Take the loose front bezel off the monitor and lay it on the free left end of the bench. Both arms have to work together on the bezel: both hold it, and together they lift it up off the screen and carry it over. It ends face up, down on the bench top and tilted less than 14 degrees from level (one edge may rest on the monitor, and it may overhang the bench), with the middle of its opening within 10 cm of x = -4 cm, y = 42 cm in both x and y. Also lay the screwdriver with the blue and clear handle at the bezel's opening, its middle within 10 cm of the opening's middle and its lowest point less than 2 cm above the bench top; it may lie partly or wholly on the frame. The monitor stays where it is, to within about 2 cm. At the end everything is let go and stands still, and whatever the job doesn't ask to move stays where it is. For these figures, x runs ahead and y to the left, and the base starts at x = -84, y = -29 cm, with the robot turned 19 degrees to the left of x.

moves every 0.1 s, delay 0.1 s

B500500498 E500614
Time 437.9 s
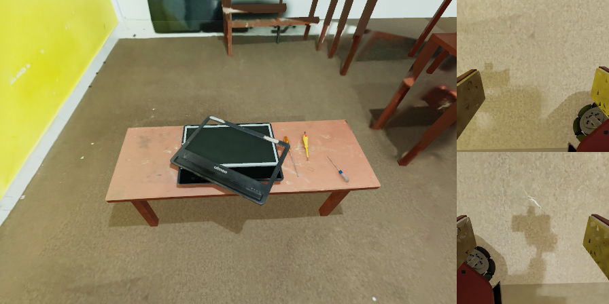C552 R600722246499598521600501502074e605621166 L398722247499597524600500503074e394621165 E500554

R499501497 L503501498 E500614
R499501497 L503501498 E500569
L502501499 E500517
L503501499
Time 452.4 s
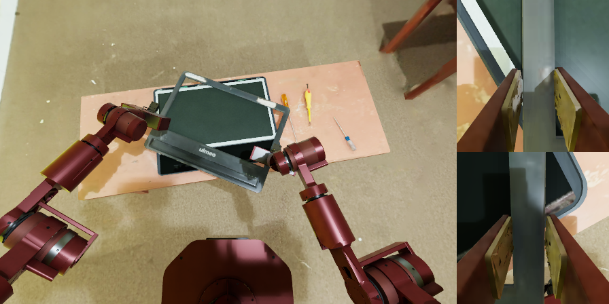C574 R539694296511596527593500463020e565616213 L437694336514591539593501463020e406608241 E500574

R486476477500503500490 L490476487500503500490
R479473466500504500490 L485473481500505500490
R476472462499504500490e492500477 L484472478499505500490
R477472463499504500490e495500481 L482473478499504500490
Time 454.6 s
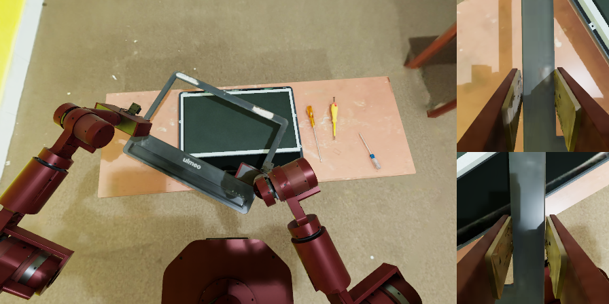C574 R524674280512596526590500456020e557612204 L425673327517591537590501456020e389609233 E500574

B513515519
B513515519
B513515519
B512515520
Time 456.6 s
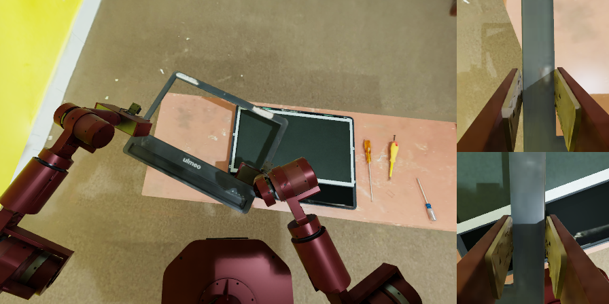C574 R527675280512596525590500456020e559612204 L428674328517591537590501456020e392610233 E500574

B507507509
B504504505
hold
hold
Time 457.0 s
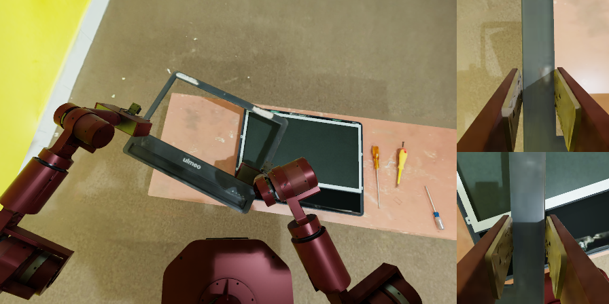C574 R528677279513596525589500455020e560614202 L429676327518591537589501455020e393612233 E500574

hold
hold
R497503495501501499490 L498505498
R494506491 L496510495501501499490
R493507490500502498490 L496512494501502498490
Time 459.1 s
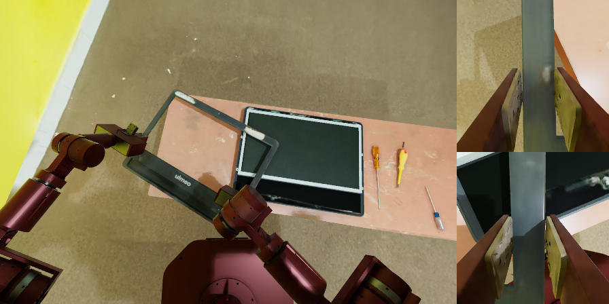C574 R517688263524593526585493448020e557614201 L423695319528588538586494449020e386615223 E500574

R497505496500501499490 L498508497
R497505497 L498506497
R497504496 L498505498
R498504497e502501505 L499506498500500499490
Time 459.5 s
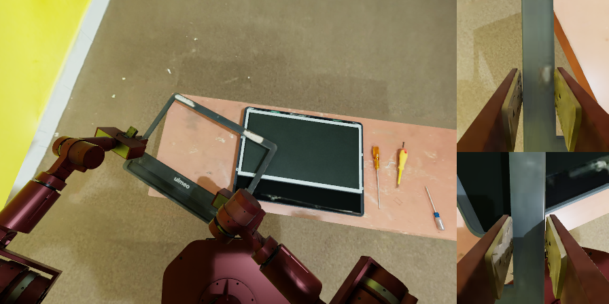C574 R516690261525593526585492448020e556613201 L422698317529588537585493448020e386615222 E500574

R498504498e502501506 L499505498
R498504498 L499504499
R498503498 L499504499
R499502498 L499503498
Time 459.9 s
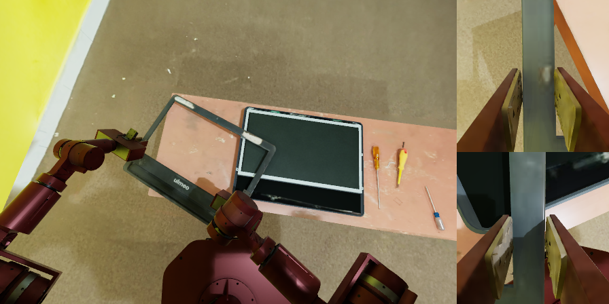C574 R515692260525593526585492448020e556613202 L421700316530588537585493448020e386615222 E500574

R499502498500501499490 L499503499501501500490
R499503498 L499503499
R498502499 L499503499
R499502499 L499503499
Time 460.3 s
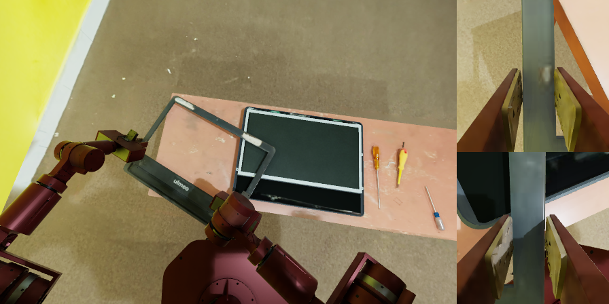C574 R514693259526593526585491447020e555613202 L421701316530588537585493448020e386615222 E500574

R499501499
R499501499 L500502499
R499502499 L500502499
R499502499 L499502500500501499490
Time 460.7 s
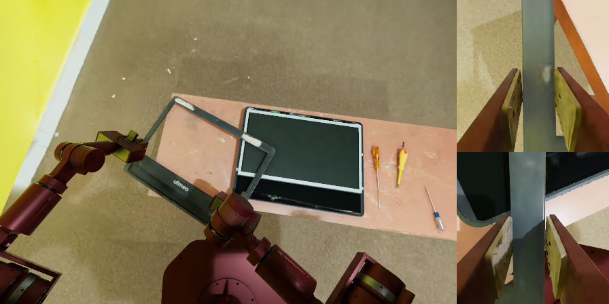C574 R514693259526593526585491447020e555613202 L421702316531587538585493448020e386615221 E500574

R499502499 L499502500
R499501499 L499502499
R499501499e502501505 L499502499
R499502499e501501505 L500502499
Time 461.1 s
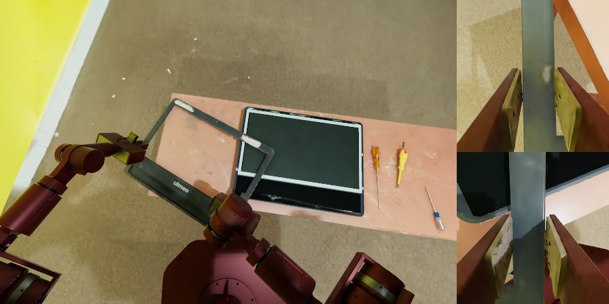C574 R514694258526593526585491448020e555613202 L420704315532587537585491448020e386615221 E500574

R499502499 L500502499
hold
hold
hold
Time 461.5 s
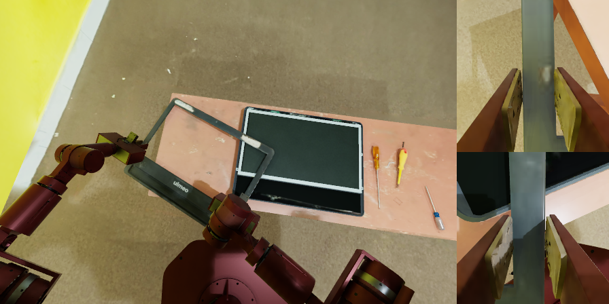C574 R514695258526593526585491447020e555613203 L420704315532587537585492448020e386615221 E500574

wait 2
R500501500 L500501500
R500502500 L500502500
R499502500 L500503500
R500500500 L500500500
L500500500
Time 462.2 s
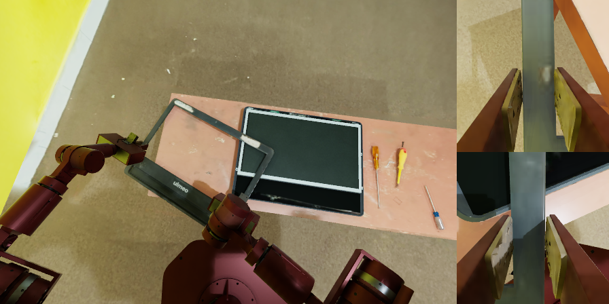C574 R513695258526593526585491448020e555613203 L420705315532587537585491448020e386615221 E500574

hold
hold
hold
R499501500500500500521 L500500500500500500522
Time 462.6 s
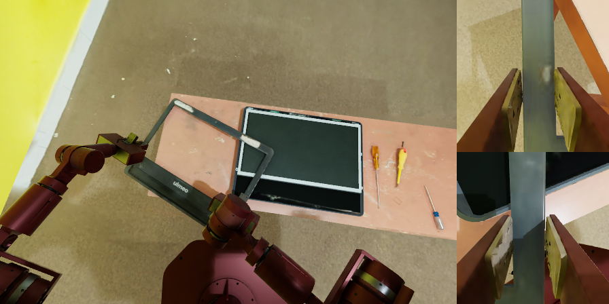C574 R513695258526593526585491448020e555613203 L420705315532587537585491448020e386615221 E500574

R499501500500500500521 L500500500500500500522
R500500500500500500510 L500500500500500500510
hold
hold
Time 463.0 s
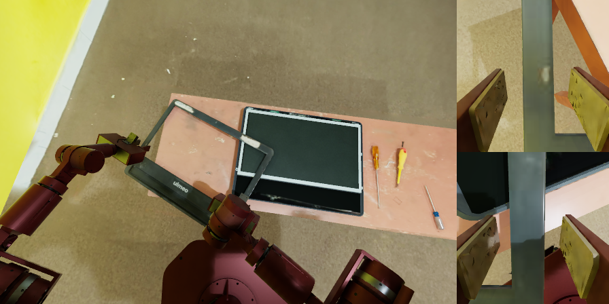C574 R513695258526593526585491448040e555613203 L420705315532587537585491448041e386615221 E500574

hold
R500483500 L500483500
R500466500 L500466500
R505476500 L499479499
R510489499 L499494499
R512493498 L499498499
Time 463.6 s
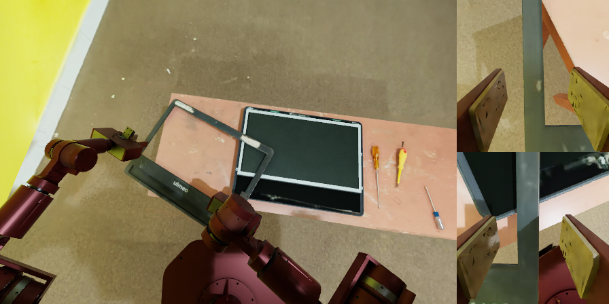C574 R514685258525593526585491448040e557614201 L421695316532587538585492447041e383615220 E500574

R512493498 L499498500
R513493499 L500497500
R512493499 L500497500
R512493499 L500497500
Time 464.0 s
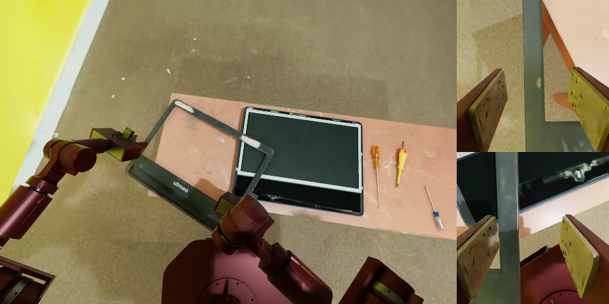C574 R519682257526593527585491448040e561616199 L420695315532587538585492447041e383615219 E500574

R512493499 L499497500
R507496499e509504503
R508496499e510504504 L500499500
R511493500 L500498500
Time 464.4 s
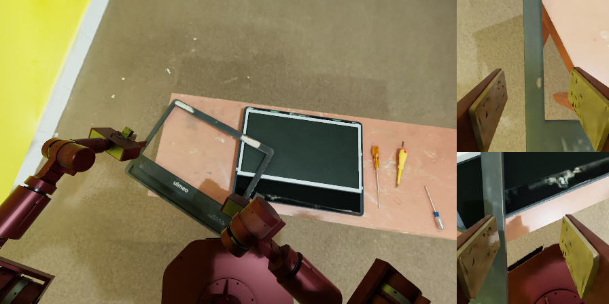C574 R523679257526593526585491448040e564617199 L420694315532587538585492447041e383615219 E500574

R512493499 L500497500
R512493498 L500497500
R512493498 L500497500
R512493499 L499498500
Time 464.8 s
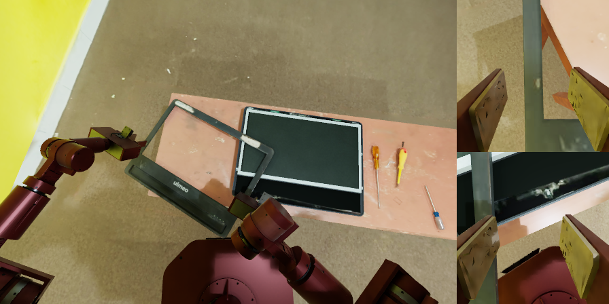C574 R528676257526593527585491448040e568619198 L421692316532587538585492447041e382615219 E500574

R512493499 L499498500
R512493499 L500497500
R507496499
R507496499 L500499500
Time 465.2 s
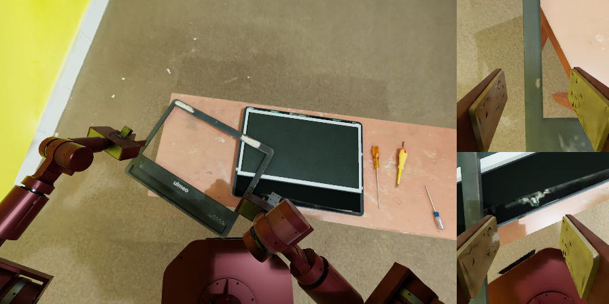C574 R533673256526593527585491448040e572620197 L420691316532587538585492447041e382615219 E500574

R511493499 L500498500
R512493499 L499497500
R512493498 L500497500
R512493499 L500497500
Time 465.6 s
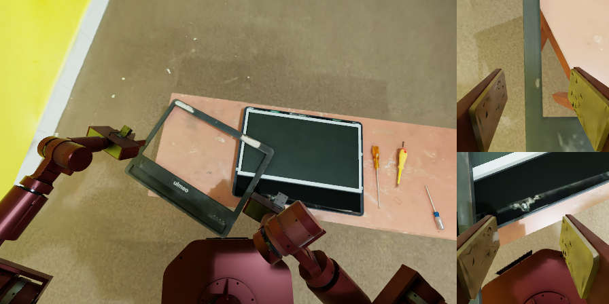C574 R537670256526593527585491448040e575621197 L420690316532587538585492447041e382615219 E500574

R512492499e510502503 L500498500
R512492499 L500498500
R512493499 L500497499
R507496499
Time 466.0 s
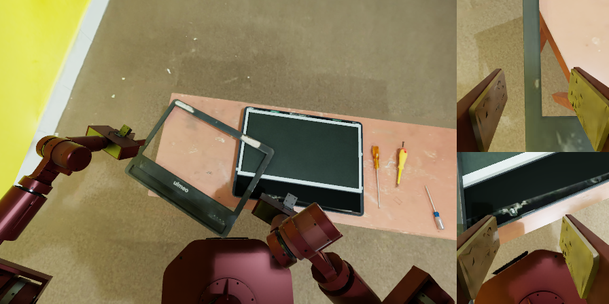C574 R542667255526593526585491448040e579622196 L421689315532587538585492447041e382615219 E500574

R507496499 L499499500
R511493499 L499498500
R512493499 L500497500
R512493499 L500497500
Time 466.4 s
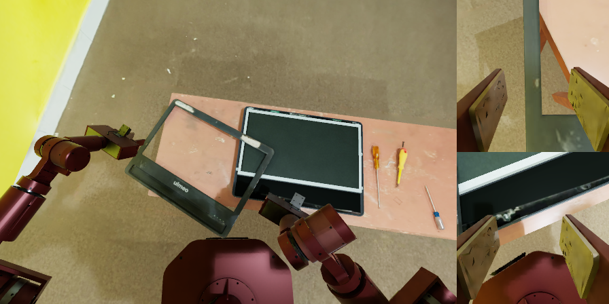C574 R546664255526593527585491448040e581622196 L420688315532587538585492447041e381615219 E500574

R512493499 L500498500
R512493499 L500498500
R512493499 L500497500
R512493499 L500497500
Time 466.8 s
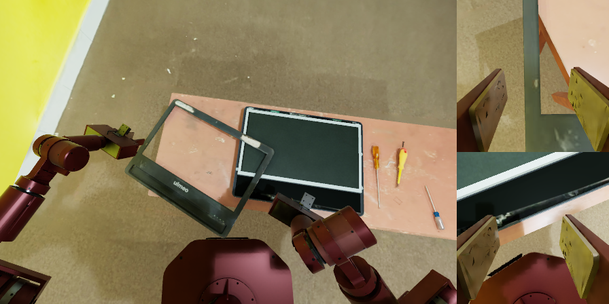C574 R551661255526593527585491448040e585622196 L421687315532587538585492447041e381615219 E500574

R507496499
R507496499 L500499500
R511493498 L500498500
R512492499e504500495 L499497500
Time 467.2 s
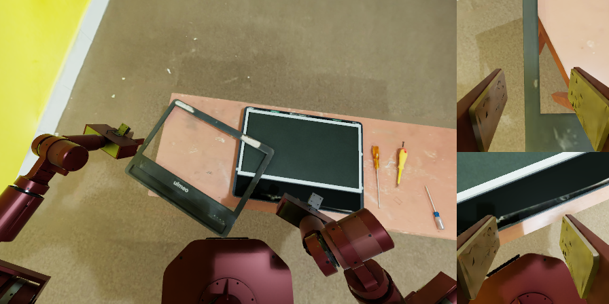C574 R555659254526593527585491448040e587623196 L421686315532587538585492447041e381615219 E500574

R512493499e503500495 L499497500
R512493498 L500498500
R512493499 L500498500
R512493499 L500497500
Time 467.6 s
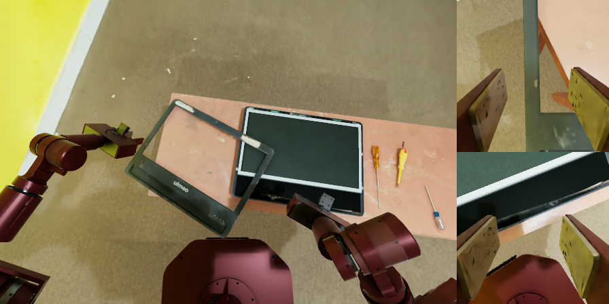C574 R560655254526593526585491448040e589623195 L420685315532587538585492447041e380615219 E500574

R511493499 L500498500
R507496499 L500499500
R507496499 L500498500
R508494499 L500498500
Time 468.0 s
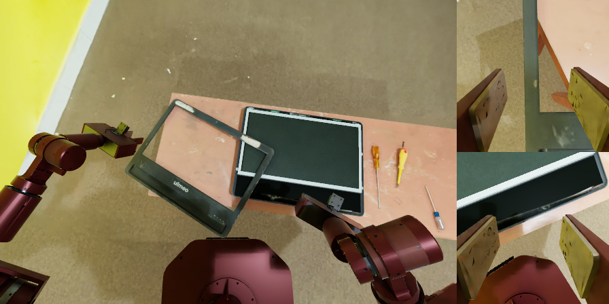C574 R564653253526593526585491448040e592623195 L421684315532587538585492447041e380615219 E500574

R508495499 L499499500
R508496499 L499498500
R507496499
R506496500 L500499500
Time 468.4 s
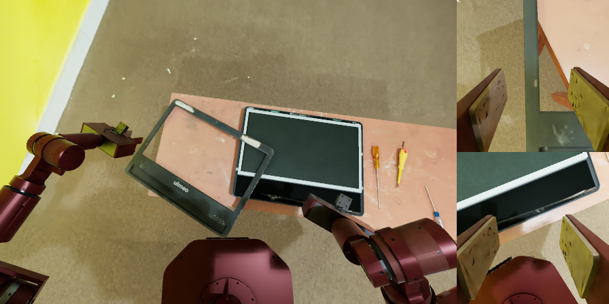C574 R568651253526593526585491448040e594623195 L420684315532587538585492447041e380615218 E500574

R506497500
R505497499 L500499500
R505497499
R504497500 L500499500
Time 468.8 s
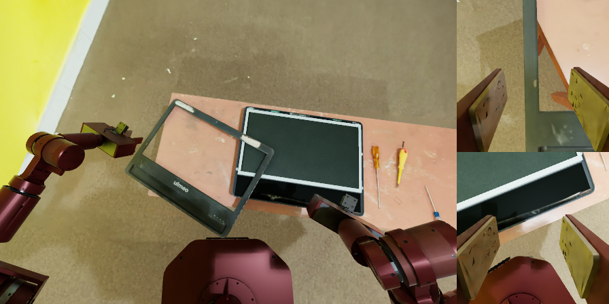C574 R570649253526593526585491448040e595623195 L420683315532587538585492447041e380615218 E500574

R504498500
R503498500 L500499500
R503498499
R503498499 L500499500
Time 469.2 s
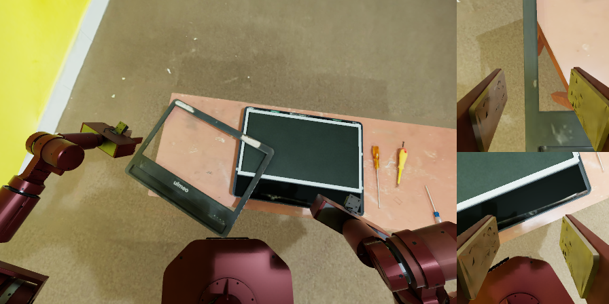C574 R571648252526593526585491448040e596623196 L420683315532587538585492447041e380615218 E500574

R502499500
R502499500e495500495
R502499500e492500493 L500499500
R502499499
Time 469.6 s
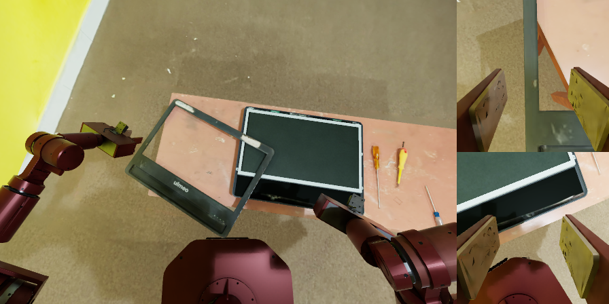C574 R573648253527593526585490448040e595623195 L420683315532587538585492447041e380615218 E500574

R501500500500501500500
R500500500
hold
hold
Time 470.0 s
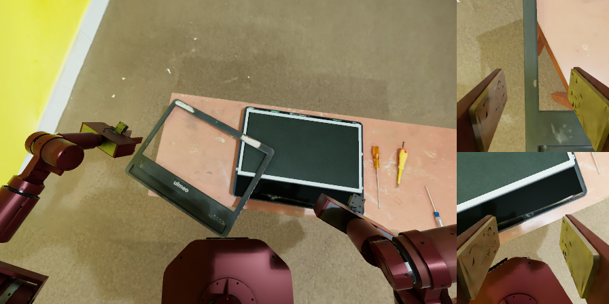C574 R573648253527593526585490448040e594623193 L420683315532587538585492447041e380615218 E500574

hold
R502501500499499500500e500500500
R505504501498498499500e502500500
R509509501496497498500e504500499
R514513502494496498500e505500498
R519516502492495499500e507499497
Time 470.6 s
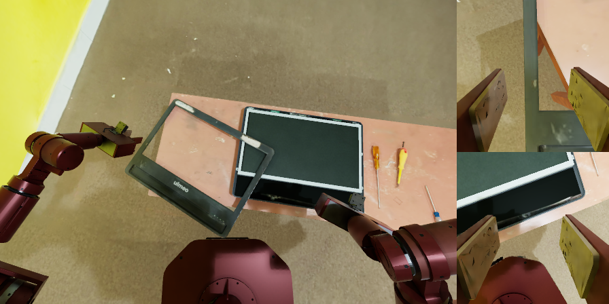C574 R576650253527593523586487451040e595623193 L420683315532587538585492447041e380615218 E500574

R523520502490494499500e509499496
R528523502489493499500e511499496
R533525501489492500500e514498495
R537527499488492502500e516498494
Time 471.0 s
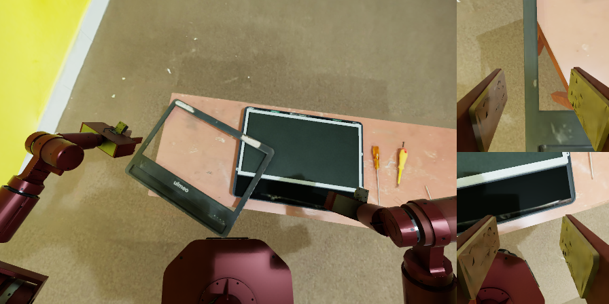C574 R586659254527596511591479464041e599622191 L420683315532587538585492447041e380615218 E500574

R540528497488492503500e516497494
R544528496489493504500e517497493
R546527494490493505500e518496493
R549525493491492507500e520495493
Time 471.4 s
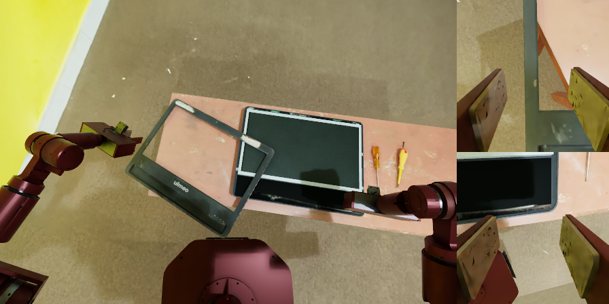C574 R604672253521598497596478480041e606621189 L420683315532587538585492447041e380615218 E500574

R551523491493493508500e520495493
R552521491496494508500e521494492
R553518491498494508500e521493493
R554514490500495508500e521492494
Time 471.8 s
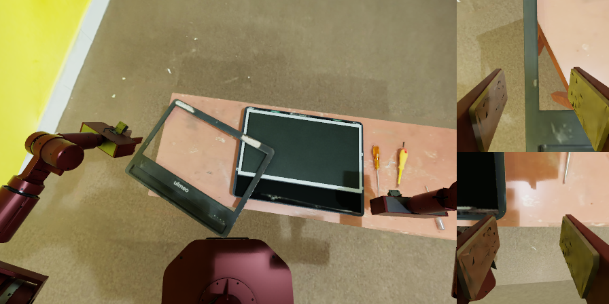C574 R626681250511599490599489494041e615619186 L420683315532587538585492447041e380615218 E500574

R554511490502495508500e522492494
R554507492504495507500e522491495
R555503493505497506500e521491496
R553500493507497505500e520491495
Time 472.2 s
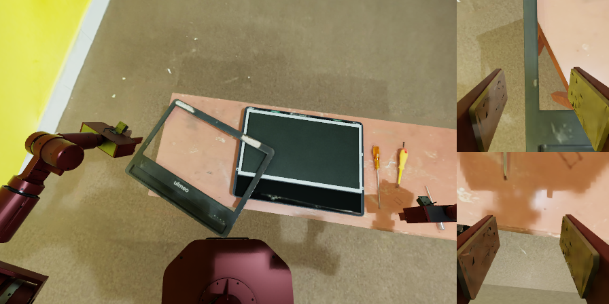C574 R650686246500600495600500503041e624615183 L420683315532587538585492447041e380615218 E500574

R551497494508497503500e518490494
R549494494509498501500e517490495
R545493495509498500500e516491495
R541492495508498500500e515491496
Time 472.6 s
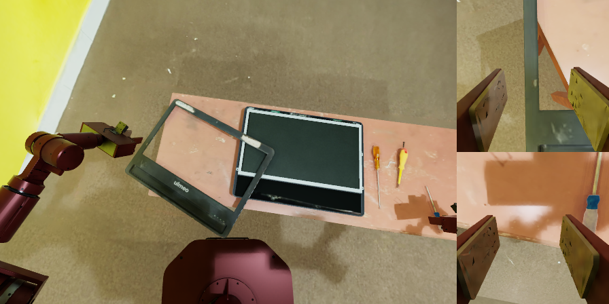C574 R672684244496600507600504508041e632611181 L420683315532587538585492447041e380615218 E500574

R537491496507498499500e513492498
R532491497507499499500e511493498
R526493497506499499500e509494498
R518495497504500499500e506496498
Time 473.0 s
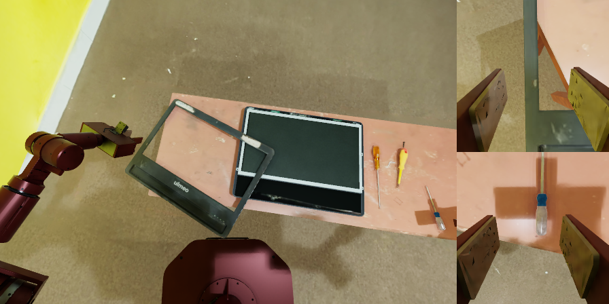C574 R687681242496598518599501512041e637608180 L420683315532587538585492447041e380615219 E500574

R510497499e503498499
R504499499e501499500
hold
hold
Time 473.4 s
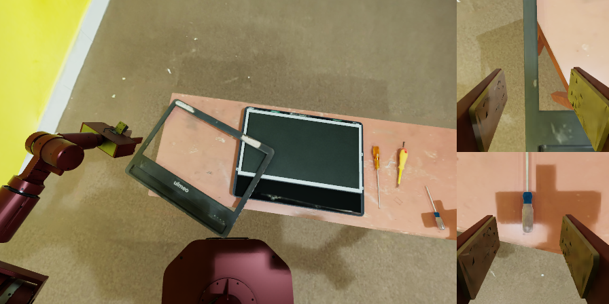C574 R691680241497598520599501511041e639607180 L420683315532587538585492447041e380615219 E500574

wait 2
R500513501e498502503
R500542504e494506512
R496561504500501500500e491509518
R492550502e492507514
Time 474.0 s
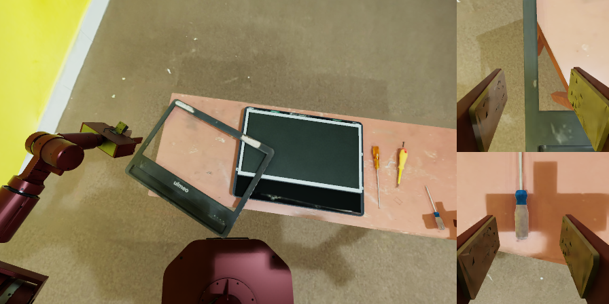C574 R691691242498598520599500511041e638608183 L420683315532587538585492447041e380615218 E500574

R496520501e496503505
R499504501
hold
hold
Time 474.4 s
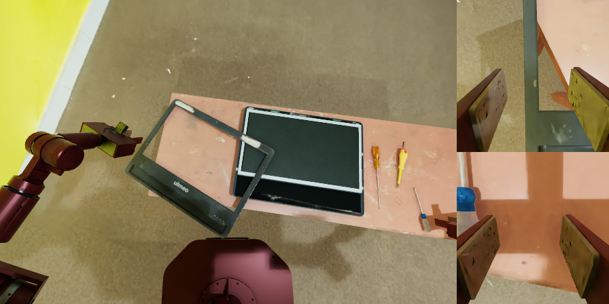C574 R689701242497598520599501511041e636610186 L420683315532587538585492447041e380615218 E500574

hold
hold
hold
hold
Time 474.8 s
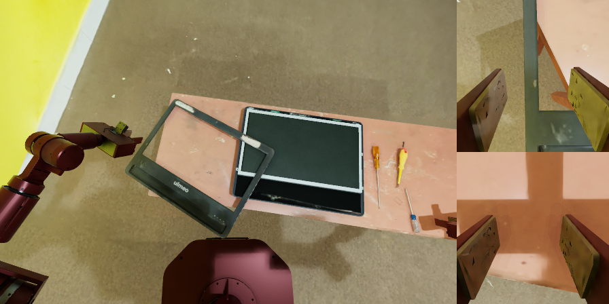C574 R689701242497598520599501511041e636610186 L420683315532587538585492447041e380615218 E500574

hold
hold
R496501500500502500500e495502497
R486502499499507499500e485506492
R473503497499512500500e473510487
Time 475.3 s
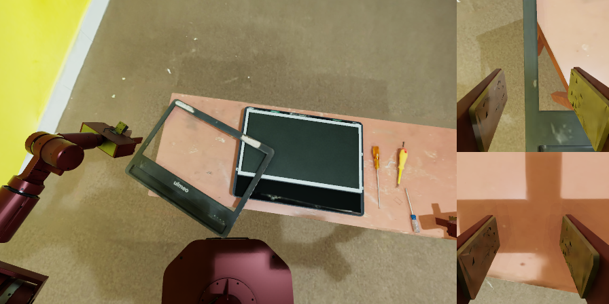C574 R688700243499598520600500507041e634610185 L420683315532587538585492447041e380615218 E500574

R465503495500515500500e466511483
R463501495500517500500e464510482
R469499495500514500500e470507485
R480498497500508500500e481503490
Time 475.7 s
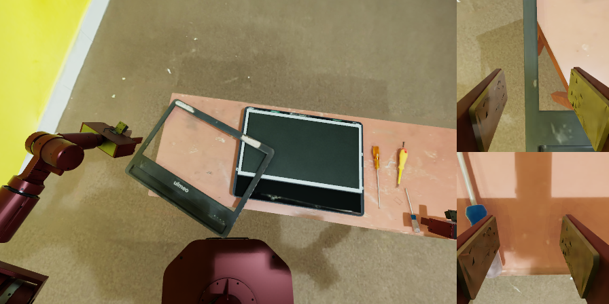C574 R675700242504598520599500484041e622614179 L420683315532587538585492447041e380615218 E500574

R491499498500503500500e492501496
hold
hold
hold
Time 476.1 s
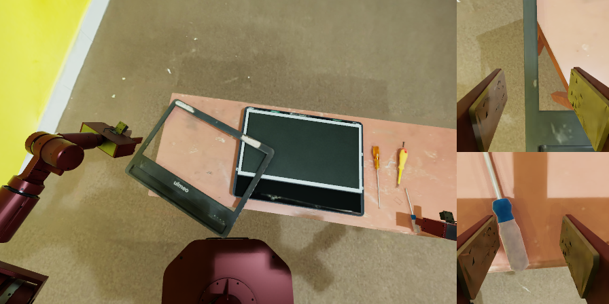C574 R671700241505598520598500479041e618615177 L420683315532587538585492447041e380615218 E500574

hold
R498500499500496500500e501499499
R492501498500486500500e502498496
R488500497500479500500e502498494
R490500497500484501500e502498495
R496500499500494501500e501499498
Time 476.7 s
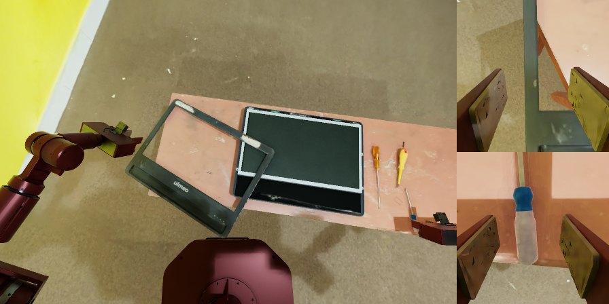C574 R667700240500598520600500500041e618615175 L420683315532587538585492447041e380615218 E500574

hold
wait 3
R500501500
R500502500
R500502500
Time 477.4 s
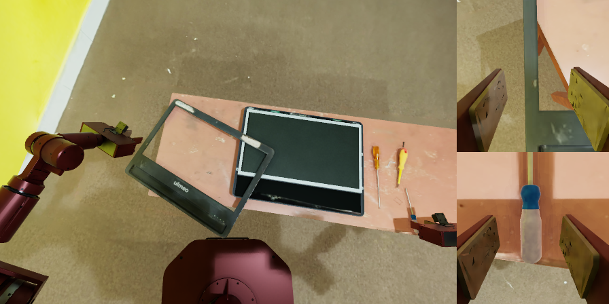C574 R667701240499598520600500503041e618615175 L420683315532587538585492447041e380615218 E500574

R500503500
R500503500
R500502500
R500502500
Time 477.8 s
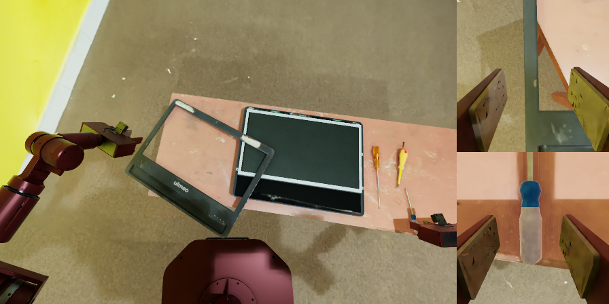C574 R667702239499598520600500503041e618615175 L420683315532587538585492447041e380615218 E500574

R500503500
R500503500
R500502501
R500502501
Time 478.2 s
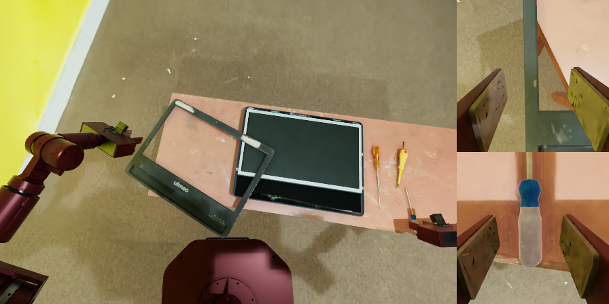C574 R667703239499598520600500503041e618615175 L420683315532587538585492447041e380615218 E500574

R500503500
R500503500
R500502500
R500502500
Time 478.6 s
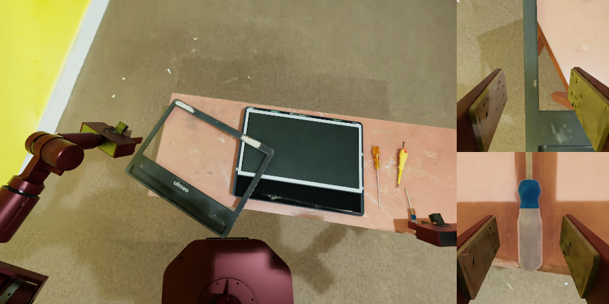C574 R667704239499598520600500503041e618615176 L420683315532587538585492447041e380615218 E500574

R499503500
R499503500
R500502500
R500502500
